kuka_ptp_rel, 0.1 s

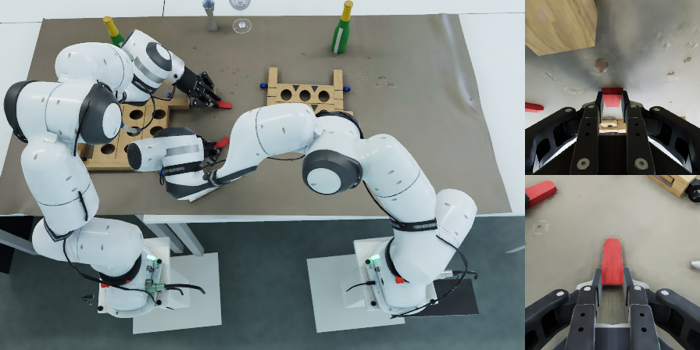R joints 49 50 31 -75 -57 88 139, 355 149 15, 45 -49 -75, -73 -68 0, 26. L joints -12 21 -6 -119 -53 126 -53, 527 154 19, -14 -66 -74, 98 -22 0, 25. Camera -228 -16 1160, 39 1 -92, -1 -100 -2

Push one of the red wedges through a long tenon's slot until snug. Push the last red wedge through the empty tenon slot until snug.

R: PTP_REL {A1 0.00, A2 0.00, A3 0.00, A4 -0.01, A5 0.00, A6 0.00, A7 -0.17}
R: GRIP(0.1)
L: PTP_REL {A1 -0.20, A2 0.01, A3 0.02, A4 0.00, A5 0.40, A6 0.34, A7 -0.46}
L: GRIP(0.1)
